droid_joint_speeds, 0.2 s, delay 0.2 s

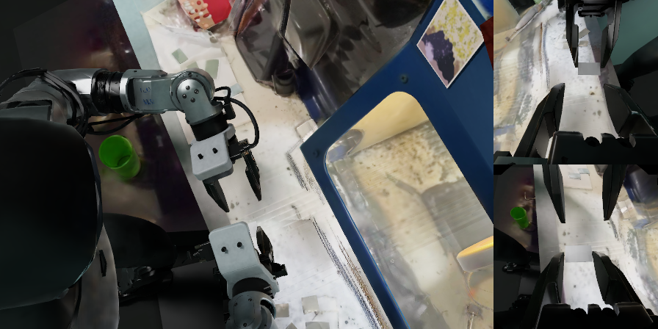R joints -47 -45 52 -32 19 39 30, 207 28 73, 12 75 -65, 98 1 20, 32. L joints -7 44 0 -27 -4 12 -71, 208 81 88, 17 -82 -55, -97 -4 -24, 45. Camera 187 -80 753, 6 30 -95, 97 -23 -1

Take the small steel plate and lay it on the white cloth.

[0.00, -0.01, -0.01, 0.01, 0.02, -0.02, 0.01, 0.69, 0.00, 0.00, 0.00, 0.00, 0.00, 0.00, -0.01, 0.45]
